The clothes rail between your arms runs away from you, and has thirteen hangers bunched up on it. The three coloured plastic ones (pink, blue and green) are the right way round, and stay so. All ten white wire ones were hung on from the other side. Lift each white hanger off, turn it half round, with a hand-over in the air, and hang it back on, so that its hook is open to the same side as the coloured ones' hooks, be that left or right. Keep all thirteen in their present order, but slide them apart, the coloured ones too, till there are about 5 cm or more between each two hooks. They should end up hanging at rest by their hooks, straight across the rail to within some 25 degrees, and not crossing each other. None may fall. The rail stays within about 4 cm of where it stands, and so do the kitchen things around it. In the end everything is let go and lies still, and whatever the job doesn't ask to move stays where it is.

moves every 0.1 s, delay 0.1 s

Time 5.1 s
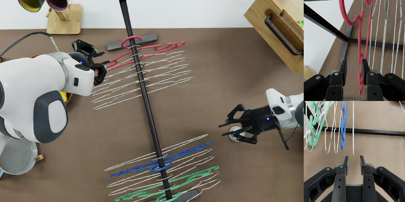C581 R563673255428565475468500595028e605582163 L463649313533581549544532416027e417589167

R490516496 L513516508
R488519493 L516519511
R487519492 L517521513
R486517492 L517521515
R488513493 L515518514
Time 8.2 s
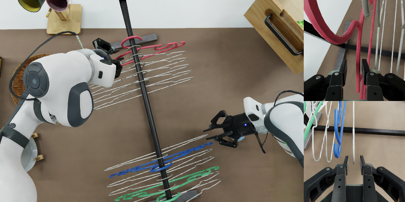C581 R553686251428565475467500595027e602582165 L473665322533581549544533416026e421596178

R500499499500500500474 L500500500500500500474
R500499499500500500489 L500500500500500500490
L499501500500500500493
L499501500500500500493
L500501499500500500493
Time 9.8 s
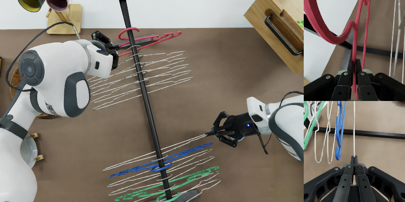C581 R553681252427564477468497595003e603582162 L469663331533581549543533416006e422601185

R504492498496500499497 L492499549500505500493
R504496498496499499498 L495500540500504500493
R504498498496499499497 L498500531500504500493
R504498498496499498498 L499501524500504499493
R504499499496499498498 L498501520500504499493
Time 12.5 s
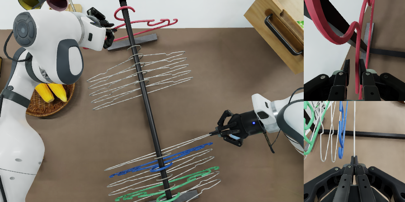C581 R556677252427564475467500595003e604582162 L466664348535581547540533414017e421616200

R537480511 L494488492
R547478516 L488477486
R555477521 L483467479
R565477527 L480457467
R573478533 L478451456
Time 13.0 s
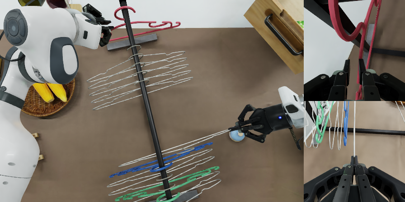C581 R572667257427564476468500595003e607582164 L464658347535580549540534415017e420613197

R577478535 L479447440497495498500
R579477536 L479445428496491497500
R575469527500499499498 L481448416494484494500
R572461519500500499498 L481451408493479492500
R553446509500506499498 L480457403492473491537
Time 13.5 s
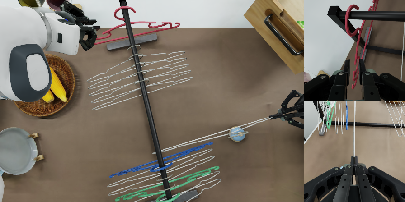C581 R600655266426563478471499596003e612586173 L458634332535579551548532418017e416598181

R535435502500512498498 L480461401492469491537
R508435496499521499498 L482465402492466490535
R487437490499527500498 L483468405493465489522
R469451479500532501498 L486471407493465488510
R457465469501535501498 L488473410493465487500
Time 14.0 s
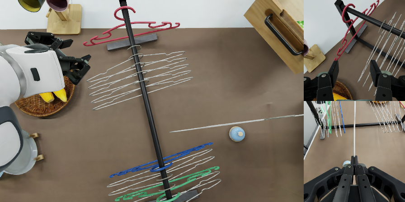C581 R612632267425565492489500599003e615584165 L456615302524580556577519439054e413584152

R437481459502536503498 L501475414494465487500
R423492451503536504498 L511476419494465487500
R413502449504534504498 L526478425495465488500
R409508450506533504497 L534480432495464488500
R410512453507531504498 L543481438495464488500
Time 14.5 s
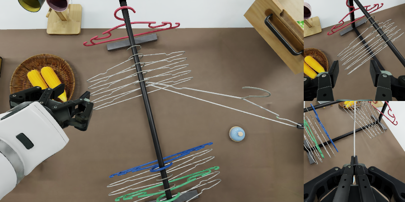C581 R590621257428565525530496595003e609580125 L462602273512581557597503475054e411582129

R415514457507531503498 L548480443495464488500
R420514460507531502498 L554477449495464488500
R425513462507531502498 L557475454495465487500
R428510463507530501498 L559476461496467487500
R431508464507530501498 L559477468496469487500
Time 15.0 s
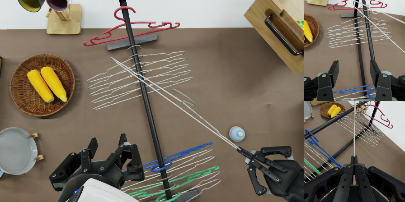C581 R553624242441562552560490579003e599595091 L484594248498584554598491517054e416582124

R433504465507529501498 L545490487496477490500
R433502466507529501498 L531502503496484491500
R441499470507526501498 L515517519497490493500
R449496476507525500498 L505526526498494495500
R465491486507520500498 L502527524499496497500
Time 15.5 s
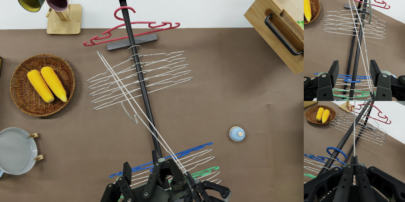C581 R523629227462560570581484557003e588614074 L498594242493586551591484539054e421582133

R475489492506515501498 L502525520501497497500
R489488497503509502498 L502524517502498497500
R497488500502506502498 L501522515502498498500
R500488501501503502498 L499521514502498498500
R500489501501502502498 L499519514503498498500
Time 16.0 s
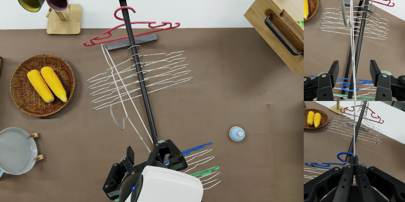C581 R514629223474557578588480544003e579626070 L498602248493587548590485541054e421582137

R500490500 L499514512503498497500
R499490500 L499509509503498497500
R500491500 L499505506503498498500
R500493500 L499502504502498498500
R501496500 L499501504502498498500
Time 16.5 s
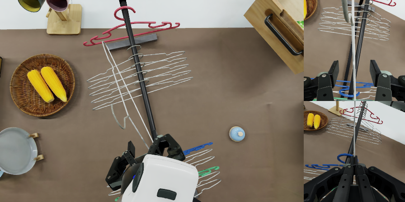C581 R514627224474556579589481542003e578626070 L498606250493587549590485541054e421582137

R501498500 L498502503502499498500
L498501502
L498501499
L499500497
L501500497
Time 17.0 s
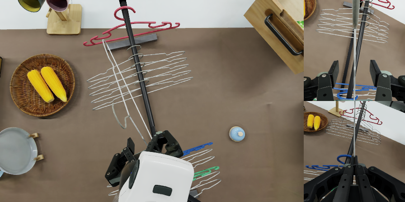C581 R514626224474556579589482542003e578626070 L498607251493586550589482542054e421582136

L501500497
L502500499
L502501499
L502501500
L502501500
L503501500
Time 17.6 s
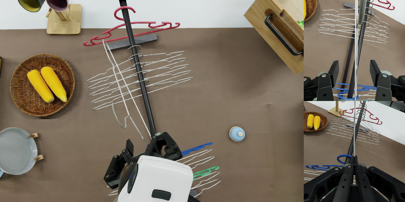C581 R514626224474556579589482542003e578626070 L497606251493586551589482542054e421582135

L503501500
L502501500
hold
hold
hold
L501502503499500500476
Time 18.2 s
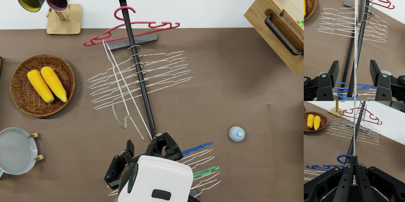C581 R514626224474556579589482542003e578626070 L498606250494586550589482542054e421582135

L501503505499501500476
L501502504499501500460
L501501503499501500464
L501499502499501501470
L501498501500501501483
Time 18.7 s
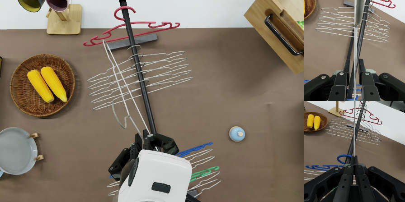C581 R514626224474556579589482542003e578626070 L498608252494587550589482542010e421582136

L501497501
L501497500
L501497500
L501497500
L500497500
L500497500
L500498500
R500501500499500500518 L499498500
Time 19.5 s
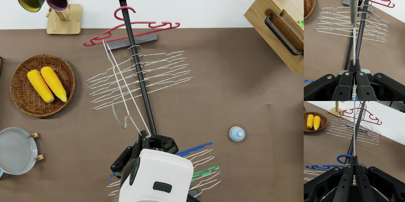C581 R514626224474556579589482542003e578626070 L498608252494587550589482541004e421582137

R500502500499500500518
R500502500499500500517
R500502500499500500505 L498500500
L498501501
L498502501
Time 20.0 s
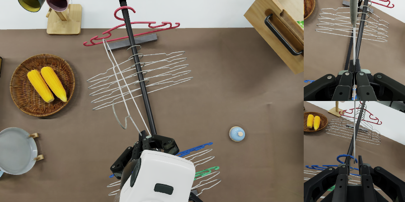C581 R514626224474556579589482542020e578626070 L498607252494587550590483541004e421582137

L499502501
hold
hold
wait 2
R501495494 L496497506
R502491487 L494495513
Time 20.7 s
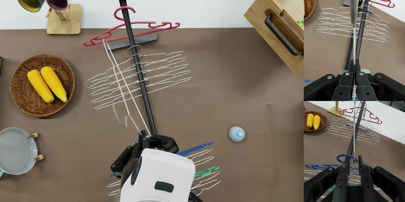C581 R515627224474556579589482542020e578626070 L498607252494587550590483541003e421582137

R506485480 L482495514500501500496
R509481475 L472496513499504500496
R519486494501493500500 L454498505498513501496
R528493517501488498500 L441499496497521501496
R536502545499482496508 L432500488498527501496
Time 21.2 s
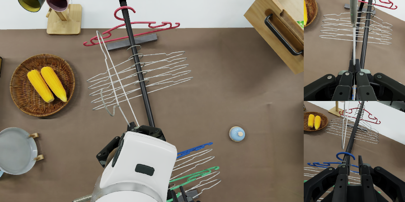C581 R520621221473557578588481544020e583623071 L488606257496588547594487532003e419582135

R537507566498477496508 L428501483500530502496
R531511579497473496508 L432504480500531502496
R526514586496471496500 L437507480500533501496
R519514589496470496500 L444509483500534500496
R514511591497470497500 L449510487500534500496
